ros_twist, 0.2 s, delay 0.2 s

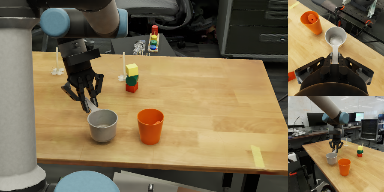R 472 120 71, -38 -31 -87, -64 77 0, 18. Camera -432 -143 757, 81 9 -58, 11 -99 0

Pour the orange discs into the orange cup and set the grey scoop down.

twist: {linear: {x: 0.000, y: -0.002, z: -0.003}, angular: {x: 0.00, y: 0.00, z: 0.00}}
gripper: {position: 0.005}
